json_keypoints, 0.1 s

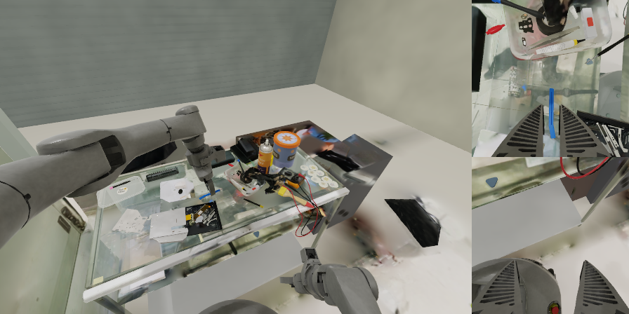R 331 -226 -191, 33 0 -95, 0 -100 0, 119. L 602 129 25, 6 -12 -99, -87 -49 0, 29. Base. Camera 52 24 655, 78 0 -63, 0 -100 1
{"right": {"points": [292.1, -225.8, -77.6, 331.2, -156.0, -191.0, 331.3, -295.2, -191.1]}, "left": {"points": [594.7, 143.7, 143.6, 581.1, 117.1, 24.9, 623.5, 140.8, 24.6]}, "base": [0.0, 0.0, 0.000]}

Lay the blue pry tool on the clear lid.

{"right": {"points": [292.2, -225.7, -77.5, 331.2, -156.0, -190.9, 331.3, -295.2, -191.0]}, "left": {"points": [594.0, 143.0, 137.8, 580.1, 116.2, 19.1, 623.1, 140.3, 18.9]}}
